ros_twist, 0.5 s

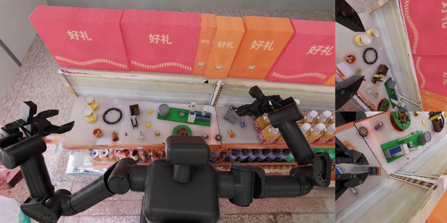R 458 -328 131, 32 47 -82, 86 -51 3, 18. L 266 550 276, 71 -39 -58, -49 -87 -1, 103. Camera -167 46 1088, 53 3 -85, 8 -100 1

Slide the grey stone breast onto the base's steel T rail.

right_twist: {linear: {x: 0.007, y: 0.006, z: 0.009}, angular: {x: -0.06, y: 0.08, z: 0.02}}
right_gripper: {position: 0.017}
left_twist: {linear: {x: 0.000, y: 0.000, z: 0.000}, angular: {x: 0.00, y: 0.00, z: 0.00}}
left_gripper: {position: 0.103}
